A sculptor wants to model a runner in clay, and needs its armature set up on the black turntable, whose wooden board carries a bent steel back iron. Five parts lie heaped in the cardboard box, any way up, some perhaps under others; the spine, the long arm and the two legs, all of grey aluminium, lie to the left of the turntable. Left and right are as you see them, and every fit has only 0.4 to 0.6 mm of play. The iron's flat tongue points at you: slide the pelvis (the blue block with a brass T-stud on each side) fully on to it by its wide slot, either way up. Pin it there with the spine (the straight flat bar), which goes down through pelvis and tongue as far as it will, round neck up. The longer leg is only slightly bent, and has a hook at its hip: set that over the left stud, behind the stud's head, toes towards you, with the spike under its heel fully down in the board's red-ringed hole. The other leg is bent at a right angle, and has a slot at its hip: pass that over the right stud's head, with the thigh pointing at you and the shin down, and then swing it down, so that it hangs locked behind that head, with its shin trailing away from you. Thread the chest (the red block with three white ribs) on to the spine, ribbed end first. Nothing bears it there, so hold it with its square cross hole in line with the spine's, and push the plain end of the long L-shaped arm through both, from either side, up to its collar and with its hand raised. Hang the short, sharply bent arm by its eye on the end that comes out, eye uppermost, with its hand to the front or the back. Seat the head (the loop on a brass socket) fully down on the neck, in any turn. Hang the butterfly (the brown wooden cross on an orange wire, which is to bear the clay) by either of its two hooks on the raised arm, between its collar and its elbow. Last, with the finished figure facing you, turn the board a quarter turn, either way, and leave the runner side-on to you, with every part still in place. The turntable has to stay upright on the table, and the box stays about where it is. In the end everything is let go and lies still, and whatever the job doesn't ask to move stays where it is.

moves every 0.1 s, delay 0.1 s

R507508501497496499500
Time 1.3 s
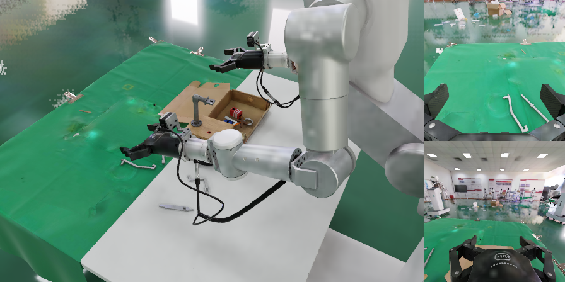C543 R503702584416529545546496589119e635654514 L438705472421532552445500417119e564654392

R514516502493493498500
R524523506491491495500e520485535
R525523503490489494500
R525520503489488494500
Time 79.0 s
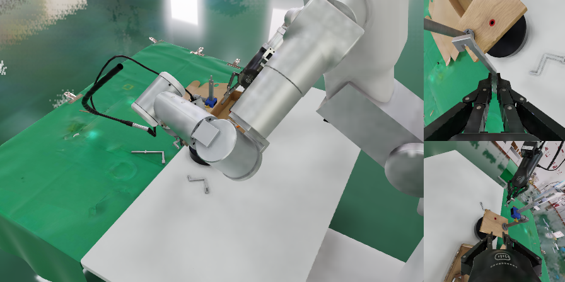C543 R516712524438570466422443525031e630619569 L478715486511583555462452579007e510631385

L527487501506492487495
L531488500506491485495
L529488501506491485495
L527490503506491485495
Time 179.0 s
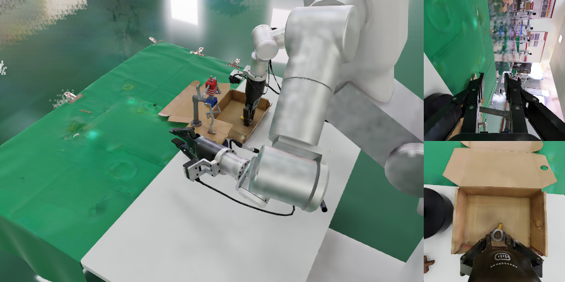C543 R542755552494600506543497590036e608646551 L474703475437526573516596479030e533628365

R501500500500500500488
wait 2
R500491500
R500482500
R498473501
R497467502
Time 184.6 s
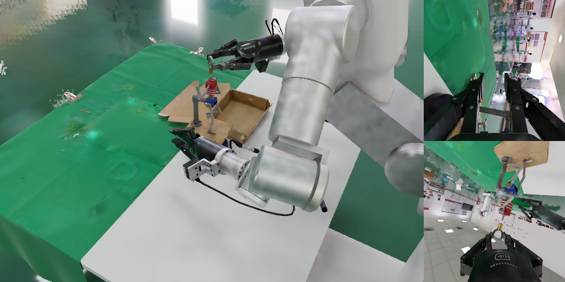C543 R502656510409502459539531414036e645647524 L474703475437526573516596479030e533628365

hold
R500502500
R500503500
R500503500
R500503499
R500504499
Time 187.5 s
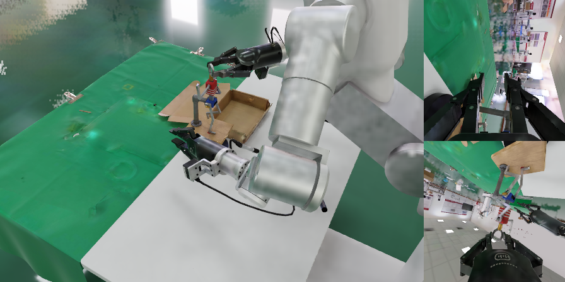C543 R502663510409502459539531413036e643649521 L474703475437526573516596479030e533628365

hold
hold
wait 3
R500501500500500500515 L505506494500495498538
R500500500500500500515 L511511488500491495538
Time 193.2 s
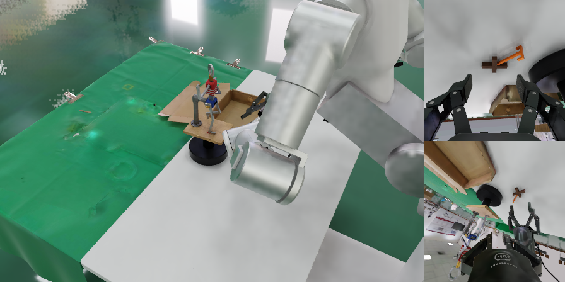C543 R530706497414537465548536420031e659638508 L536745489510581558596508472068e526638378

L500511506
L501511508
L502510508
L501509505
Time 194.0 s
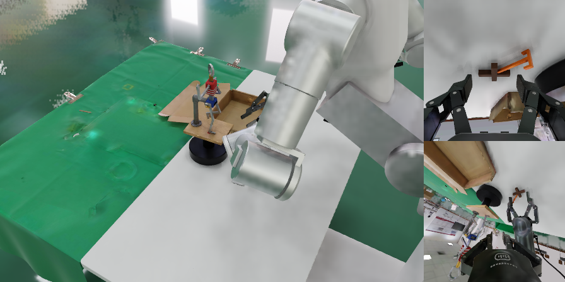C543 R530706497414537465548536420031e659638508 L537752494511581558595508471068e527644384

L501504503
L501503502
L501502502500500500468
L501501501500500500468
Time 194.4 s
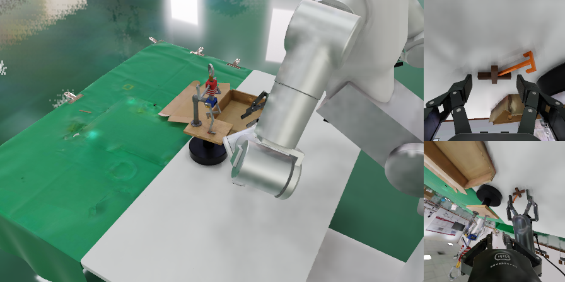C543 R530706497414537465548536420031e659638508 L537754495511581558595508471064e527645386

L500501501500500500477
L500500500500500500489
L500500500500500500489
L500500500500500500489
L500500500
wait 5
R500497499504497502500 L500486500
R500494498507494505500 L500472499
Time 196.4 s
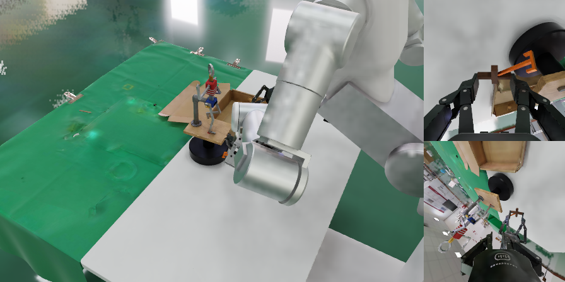C543 R531700494418533453556565449031e657640514 L527733487495585552586530459048e528638376

R501488497512488509500 L478491482497504516490
R501488497512488510500 L478491483498504516490
R501488497512488510500 L479492484498504516490
R501488497513488510500 L482490487498505516490
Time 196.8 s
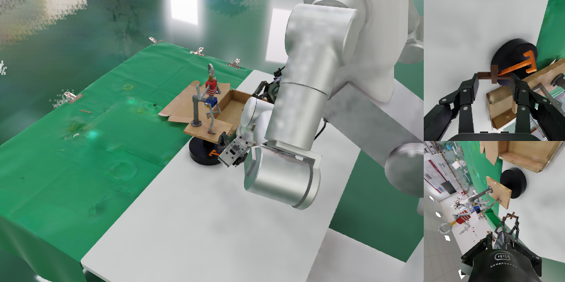C543 R532695492422531445552580470031e655641519 L516730481476583550573549453049e533636372

R502488497513488510500 L484489489499505516490
R502487497512488510500 L488485493500506516490
R502487497512489510500 L492484495500507516490
R502487497512489510500 L496481500501507515490
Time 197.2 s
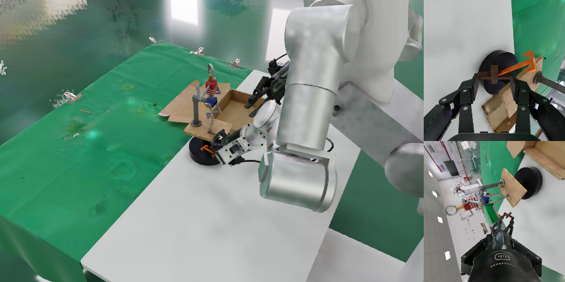C543 R533690490428530438543590493031e653641524 L508724478460575552553566447049e540634368

R504487496512488510500 L499480502502508514490
R504486496513488511500 L503477506503509514490
R504486496513488511500 L504476506503510514490
R504485495512488510500 L507475509503510513490
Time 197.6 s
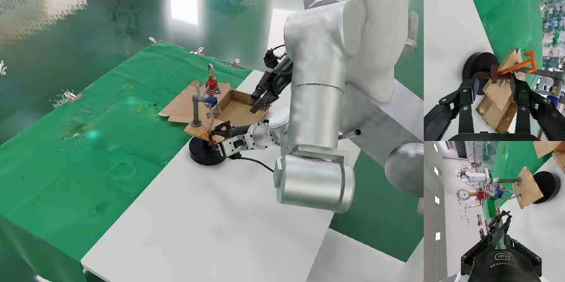C543 R535684487435531431527595518031e651641529 L507712481451560563526579445049e546631363

R504485496512488510500 L507474510503510513490
R505484495512488511500 L507472513504511513490
R505484495513489511500 L507473514504511513490
R503490498508493506500e499494512 L504486507502506507490
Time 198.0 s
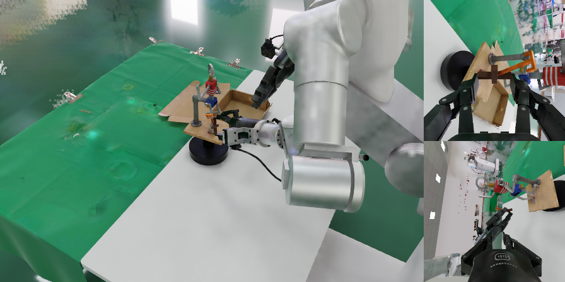C543 R537679486441534427511593534031e650640534 L509701486450547573504585447049e548628361

R503490498507494506500e498494513 L502489508501506506490
R504488496509492508500 L500481515501509510490
R505486495509491508500 L495482517501509511490
R504488497509492507500 L492486516501508510490
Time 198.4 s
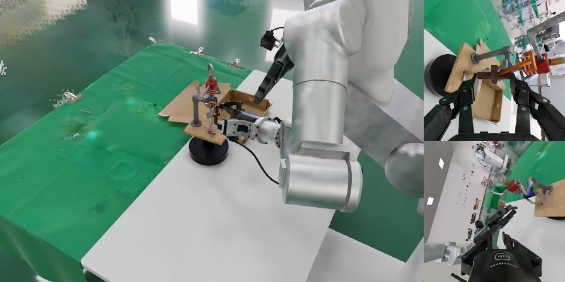C543 R539674484445536425498589545031e649638538 L509694491453540579488586450049e546627361

R502494499506495504500 L491494511501505506490
R501498500502498502500 L492498506500502503490
L493500504
L493499504500501501490
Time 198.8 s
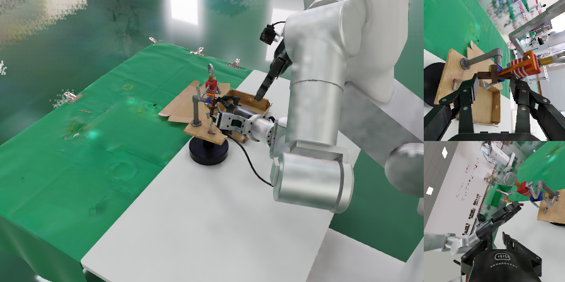C543 R539672483447538424490586550031e648638540 L506692495455536582479585451049e543628362

L493498505
L493499503500501502490
L496499501
L498501500
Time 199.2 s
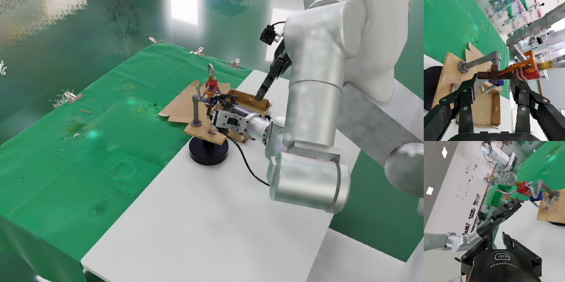C543 R539672483448538424490586550031e648638540 L504692496455535583477585452049e542628362

hold
hold
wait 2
L496500502
L493500503
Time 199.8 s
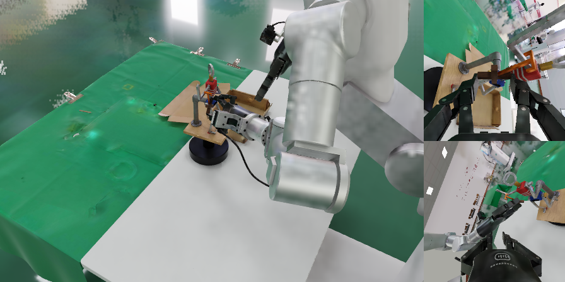C543 R539672483448538424490586550031e648638540 L504692496456535583476584452049e541628363

L492499504
L493500503
L494500503
L495500502
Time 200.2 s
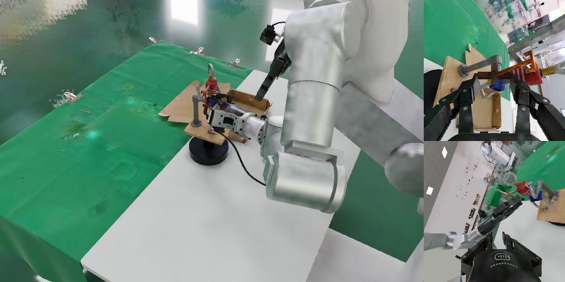C543 R539672483448538424490586550031e648638540 L501692497456535583476584452049e540629363

L497501502
L499504501
L500504500
L501504500
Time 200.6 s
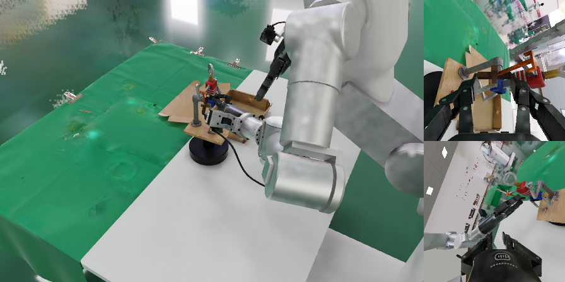C543 R539672483448538424490586550031e648638540 L500693498455534583476584452049e540630364

L501504501
L501504501
L501504500
L501503500
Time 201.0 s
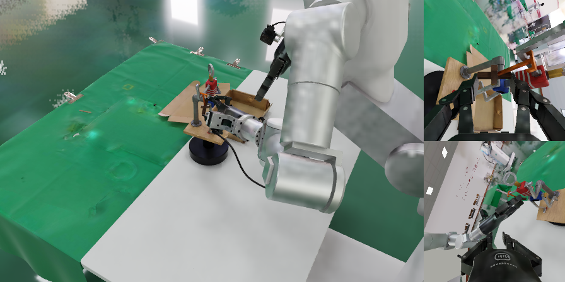C543 R539672483448538424490586550031e648638540 L500694498455534583476584452049e541630364

L500502501
hold
hold
hold
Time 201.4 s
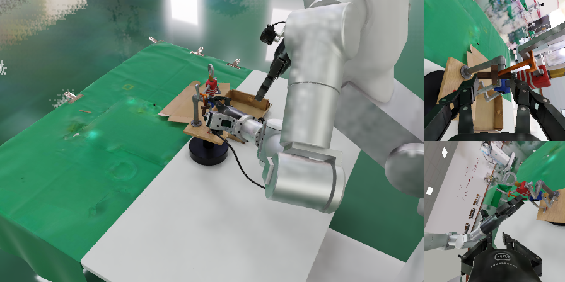C543 R539672483448538424490586550031e648638540 L500695498455534583476584452049e541631365

hold
L500500500500500499517
L500500499500500500517
L505494488500500501513
L511491476500499501505
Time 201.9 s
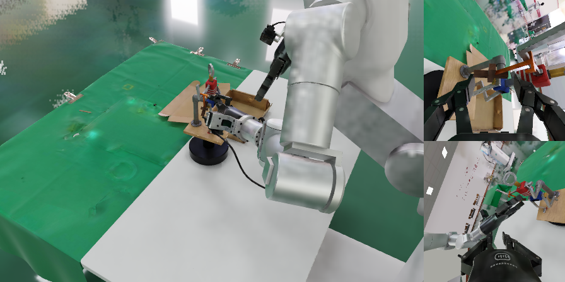C543 R539672483448538424490586550031e648638540 L500694497455534583476584452062e541630364

L513496471498495504467
L510502471497491508467
R493509498503500500469 L497512477497490506475
R486517496506499501469 L484524480496491503492
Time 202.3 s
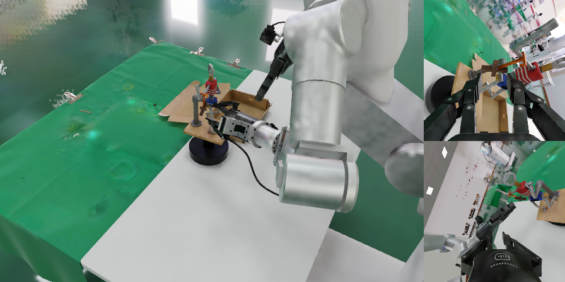C543 R539673483448539424491586551026e648638540 L503693487446532578473581448036e545627361

R484515495506498502480 L477521484497493504500
R480518497507499501500 L473516486498495504500
R476523499509500500500 L469514487498497503500
R474522497509499500500 L465513487497498503500
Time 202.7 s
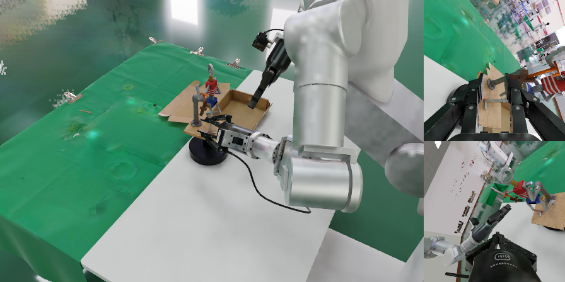C543 R533682483448547428490580559000e642642541 L494701481438532572474578443031e548631363

R483511498505499501500 L477508491498499502500
R482512499506499500500 L479506493498500501500
R478523502510500498500 L475507492
R473523499511499498500 L468507490498500502500
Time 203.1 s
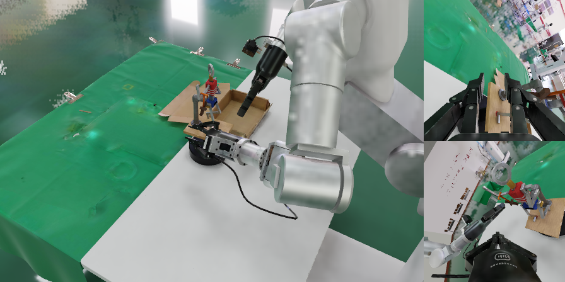C543 R525690483449556434491573568000e633647541 L485705478437533570474576441031e544631364

R484512498506499499500 L480505494
R485512497510497499500 L479505494498501501500
R482523500517497498500 L472507492497501500500
R480516494518495500500 L477503493e493497500
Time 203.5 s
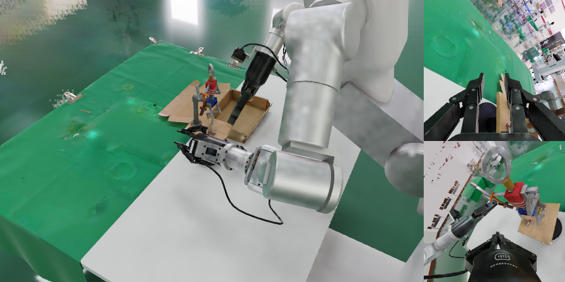C543 R518700484453568444493561579000e622651541 L476708475437534570473574439031e539630364

R485513492518495500500 L491499497
R487512494519495501500
R489510493518495502500
R487515497518499501500
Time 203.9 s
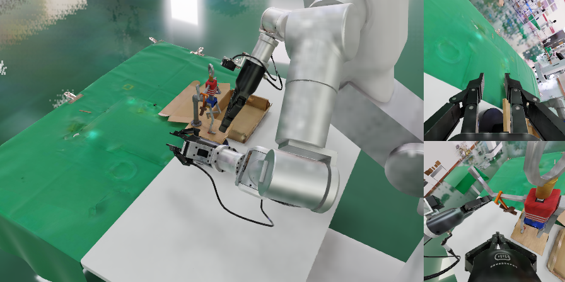C543 R512707484456581462489537592000e608654536 L471708474437535569472573438031e537629364

R484520500518503500500
R487524501512505498500e477503484
R491524502507506497500e483500492
R491521510506506497500
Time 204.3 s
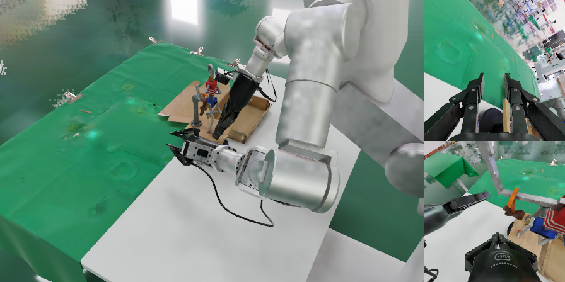C543 R506716486456588483495517598000e598657529 L471708474437535569472573438031e537629364

R494513504503504498500
R495511504502503499500
R497511502
R498511501e497498506
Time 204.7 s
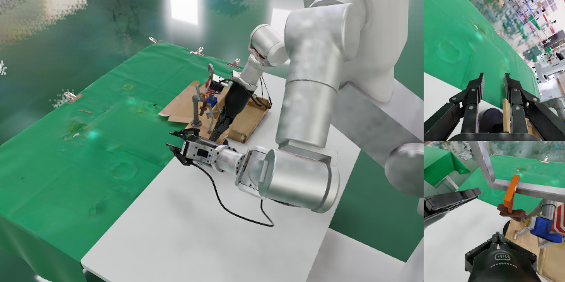C543 R504722488457590489501512599000e595657527 L471708474437535569472573438031e538629364

R499509502e497497508
R498507504501501500500
R497507503
R497507502
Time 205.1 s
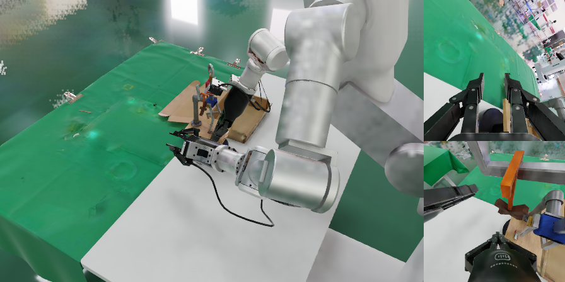C543 R504725488457590490502512599000e595656528 L471708474437535569472573438031e538629364

R499507501501500499500
R500504501e495498504
Re496498505
R498500502
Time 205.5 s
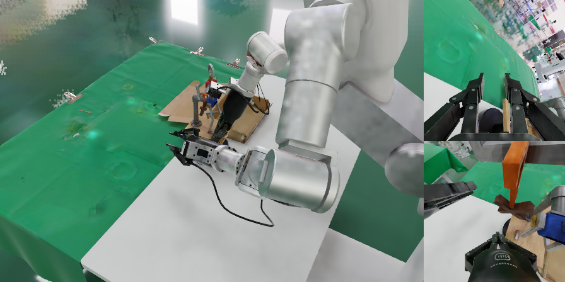C543 R503728488458590490503512599000e594656528 L471708474437535569472573438031e538629364

R498500501
hold
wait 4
R499499501498500506500
R499499501496500512500
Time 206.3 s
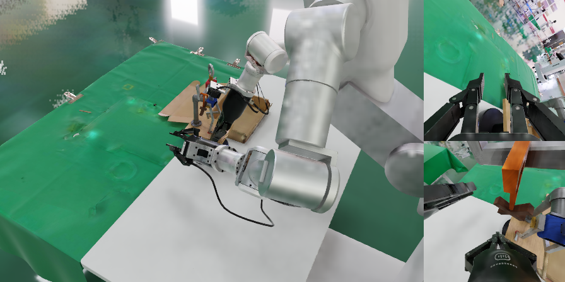C543 R502727489456589490502512599000e595656530 L471708474437535569472573438031e538629364

R506502503495500511500
R508502504496499509500
R506500506498500505500
R506501504
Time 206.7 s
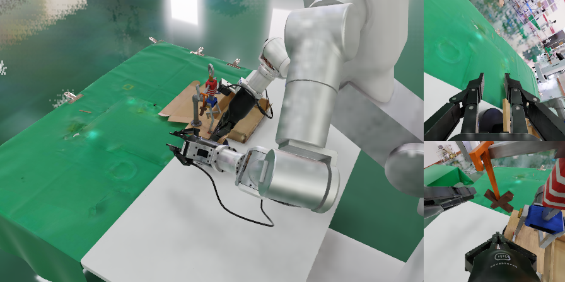C543 R503727491444581486500517599000e609655534 L471708474437535569472573438031e538629364

R504499502
R507500501
R510500502
R512501503
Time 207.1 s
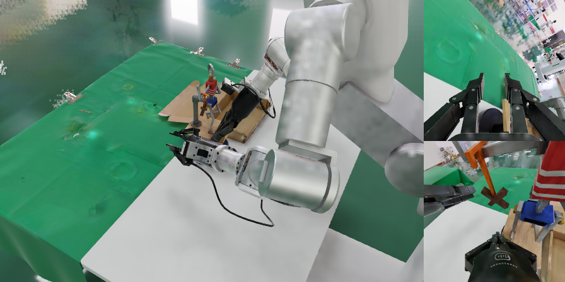C543 R505727491443581485500518598000e612655536 L471708474437535569472573438031e538629364

R514501506
R516501507500500499500
R518502509501500496500
R519502510502501493500
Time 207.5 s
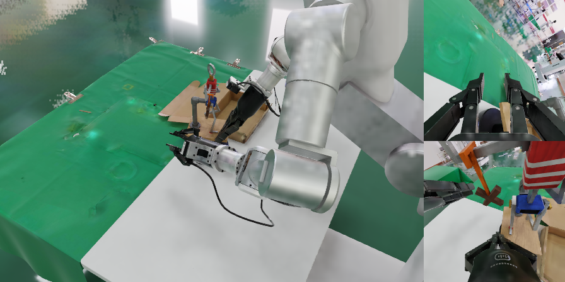C543 R511728494445582485500518598000e616653538 L471708474437535569472573438031e538629364

R520500512504501491500e496501499
R522498512504500491500
R518498513503500493500
R513498516502500495500
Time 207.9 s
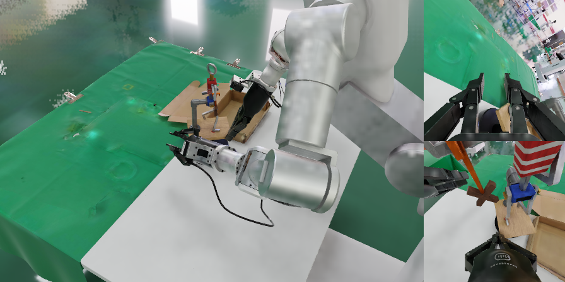C543 R520728498455589489502513599000e615653539 L471708474437535569472573438031e538629364

R510499520501501497500
R507499521
R505499521
R503499520
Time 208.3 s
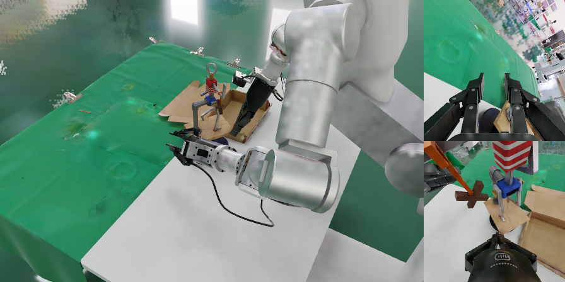C543 R523728504458590490503512599000e616651543 L471708474437535569472573438031e538629364

R501499519
R500499519
R498499519e504496505
R497499518e503497504
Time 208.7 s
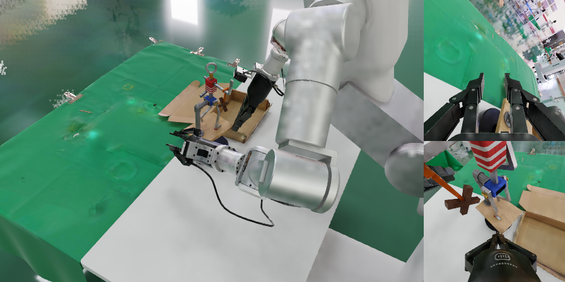C543 R524728511458590490503512599000e619648547 L471708474437535569472573438031e538629364

R496499515
R496499513
R496499512
R497499509
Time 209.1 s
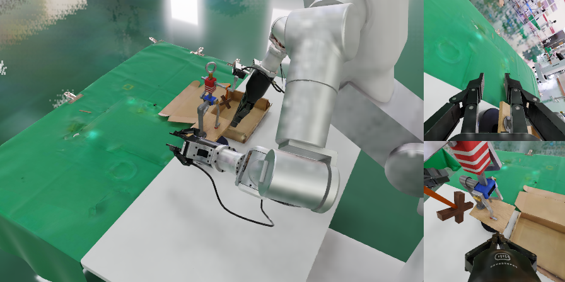C543 R524728516458590490503512599000e620646549 L471708474437535569472573438031e538629364

R497500506
R498500503
R506499498
R513499494
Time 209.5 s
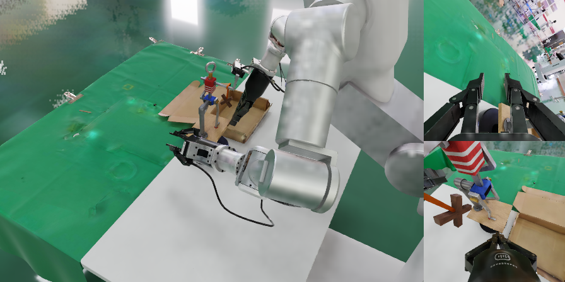C543 R523728517458590491503512599000e621645550 L471708474437535569472573438031e538629364

R523498500
R525497507
R518497510
R512497508500500500540
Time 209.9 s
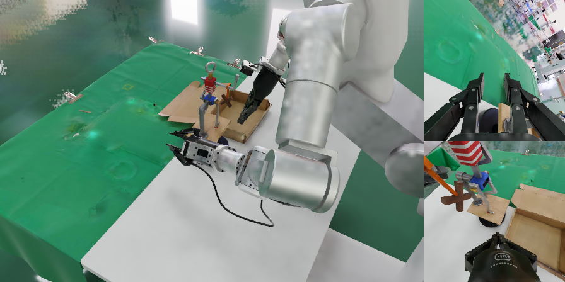C543 R531727519458590491504512599000e627642552 L471708474437535569472573438031e538629364

R510497510500499500540
R511498511500499500532
R506498507500500500513
R505498504e506498499
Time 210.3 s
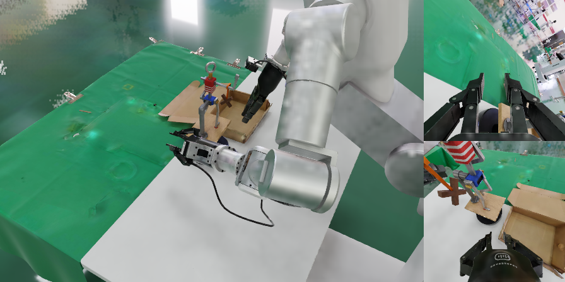C543 R535726523458590491503511599038e632637555 L471708474437535569472573438031e538629364

R505498503e507497499
R506499505
R506499505
R505498505
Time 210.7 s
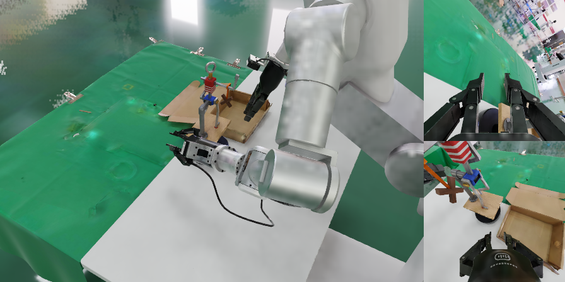C543 R537726526458590491503512599040e634635555 L471708474437535569472573438031e538629364

R505498504
R503499502
R502499500
hold
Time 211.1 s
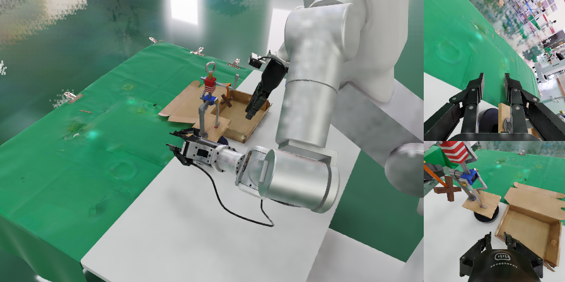C543 R538725527458590491503511599040e635634556 L471708474437535569472573438031e538629364

hold
hold
hold
hold
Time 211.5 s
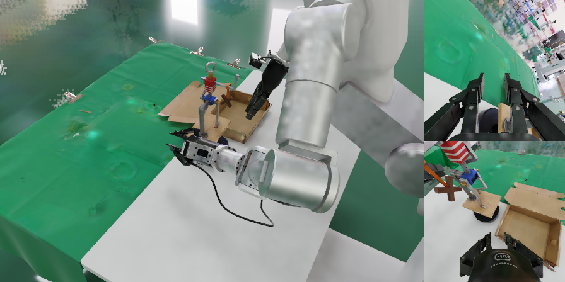C543 R538725527458590491503512599040e635633556 L471708474437535569472573438031e538629364

hold
hold
hold
hold
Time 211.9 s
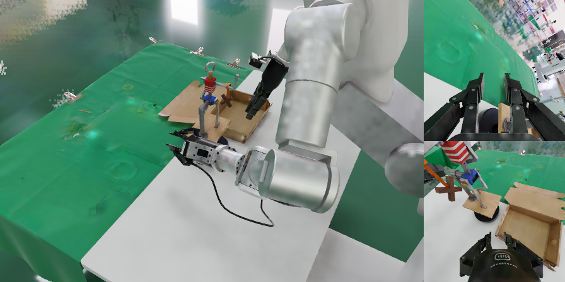C543 R538725527458590491503512599040e635633556 L471708474437535569472573438031e538629364

hold
hold
hold
hold
